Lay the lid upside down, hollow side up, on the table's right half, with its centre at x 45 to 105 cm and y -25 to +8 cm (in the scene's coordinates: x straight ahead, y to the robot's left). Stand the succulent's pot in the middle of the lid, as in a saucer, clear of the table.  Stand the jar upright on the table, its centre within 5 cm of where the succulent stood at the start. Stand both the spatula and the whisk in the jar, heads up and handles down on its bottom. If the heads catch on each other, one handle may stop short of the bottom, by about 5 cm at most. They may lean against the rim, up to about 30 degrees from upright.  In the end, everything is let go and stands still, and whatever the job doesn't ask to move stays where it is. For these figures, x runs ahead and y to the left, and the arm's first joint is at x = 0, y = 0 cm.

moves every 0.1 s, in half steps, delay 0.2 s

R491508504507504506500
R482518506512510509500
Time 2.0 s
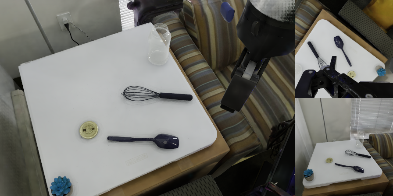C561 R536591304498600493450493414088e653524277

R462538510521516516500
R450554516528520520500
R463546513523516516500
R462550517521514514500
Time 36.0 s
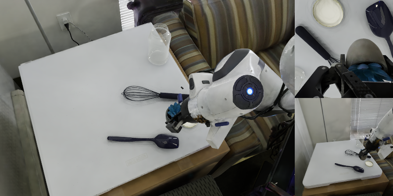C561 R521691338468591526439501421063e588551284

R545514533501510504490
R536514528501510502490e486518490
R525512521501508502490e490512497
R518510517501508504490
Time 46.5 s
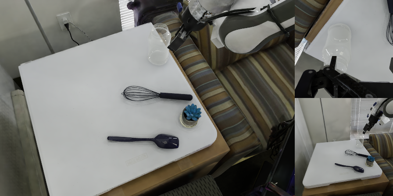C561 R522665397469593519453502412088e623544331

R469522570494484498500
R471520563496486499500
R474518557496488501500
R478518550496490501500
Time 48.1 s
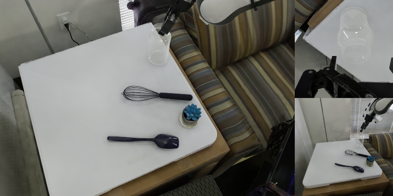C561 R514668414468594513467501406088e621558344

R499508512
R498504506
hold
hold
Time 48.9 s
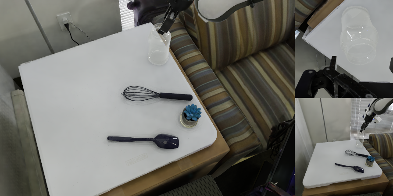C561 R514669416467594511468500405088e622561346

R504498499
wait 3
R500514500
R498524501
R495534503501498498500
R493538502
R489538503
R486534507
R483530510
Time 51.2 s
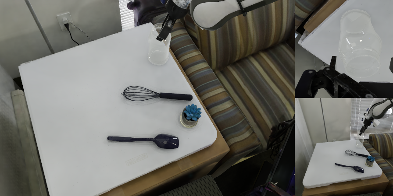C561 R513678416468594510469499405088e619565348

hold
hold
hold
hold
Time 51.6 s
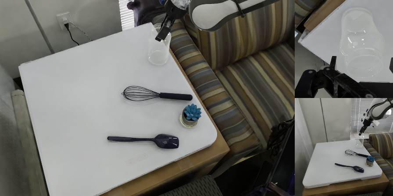C561 R512679417468594511469500405088e618566349

hold
hold
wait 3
R502498499501500498460
R502498499501500498460
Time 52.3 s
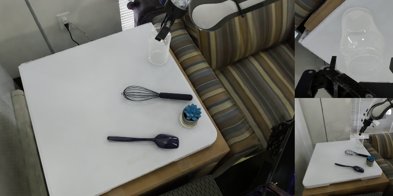C561 R512678417468594511468500405088e618566349

R502498499501500498460
R502498499500500500460
R504498499500500500460
R504498499500500500460
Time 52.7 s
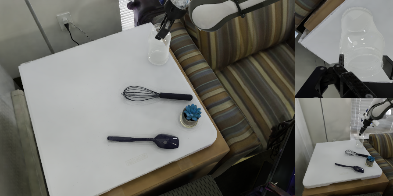C561 R512678417468594511468500405063e618566349

R504498499500500500460
R504498499500500500460
R504498499
R504498499
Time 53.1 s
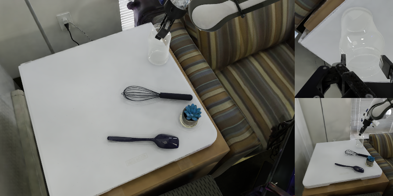C561 R512678417468594511468500405060e618566348

R504498499
R504498499
R503482497
R501468496
R491444479500496500490
R480422466
R468414442498492499490
R456416424498492499490
R454424415496492499490
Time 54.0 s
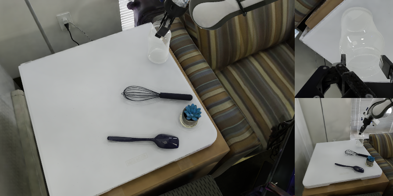C561 R511674415468594512470502405060e618564347

R452440408496494501490
R451452406496496501490
R449460405496496501490
R460466427
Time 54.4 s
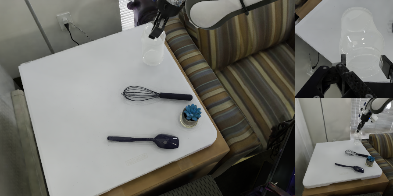C561 R504666405468594511474502404060e617558342

R457468428
R454468425498498501490
R448468418498496501490
R457470430
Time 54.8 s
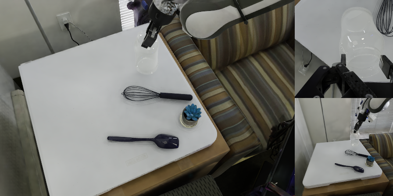C561 R499663394468594510476502403060e614555338

R455472428
R453472427498498501490
R449474422
R457476437
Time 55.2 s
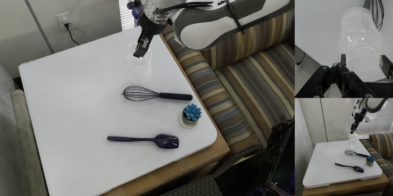C561 R492662383468594508478501403060e611554335

R456476434499498502490
R454478432
R450478424502498501490
R458478439
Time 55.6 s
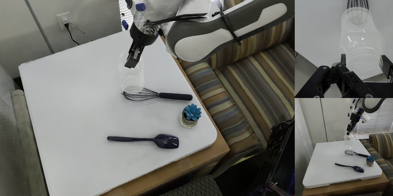C561 R486661373468594507479500402060e608553331

R455478436502496501490
R451478435
R446480430
R452480446
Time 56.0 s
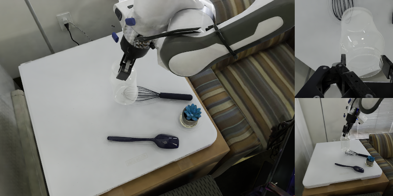C561 R480661362468594506480499402060e605553328

R447482442504498501490
R443482441
R437482433504496501490
R444482446
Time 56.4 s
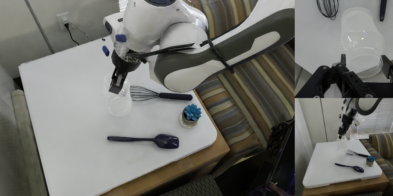C561 R475661351468595505481499402060e601553324

R441486443
R437490442502498501490
R431494434502496501490
R438496446
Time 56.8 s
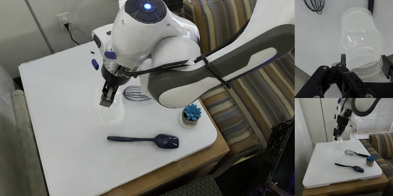C561 R470660341467594506483500401060e598553320

R433502441
R432504438
R425506432499498502490
R433504443
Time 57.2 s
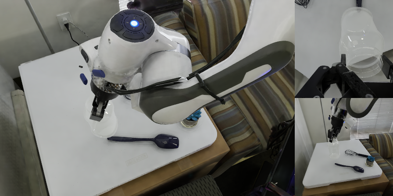C561 R464660331467594506485501401060e594554316

R431506440499496502490
R429508440
R425510432500496500490
R434510445
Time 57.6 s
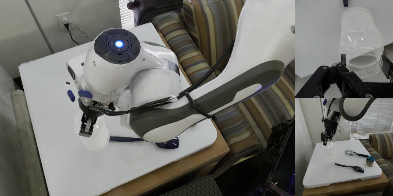C561 R458661320467594505486500401060e589558312

R431514440
R430516438500496500490
R426520430
R435516443
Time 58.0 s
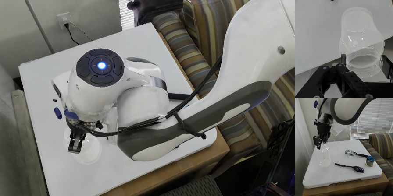C561 R452663311467594504488500401060e585561309

R435526443499496502490
R436534445501494502490
R435540447
R446532463
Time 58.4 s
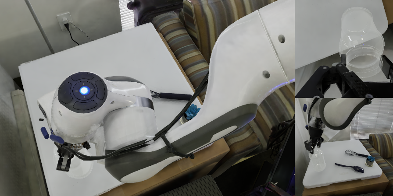C561 R446665301467594503491500400060e580567305

R451534468500498500490
R454532477
R457530482500498500490
R462526486
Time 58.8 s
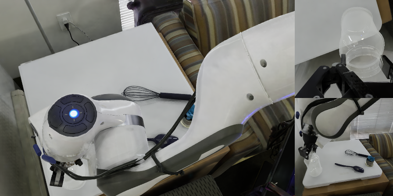C561 R442671294467594503493500400060e576573302

R468524489
R471522494
R474516497
R477516500
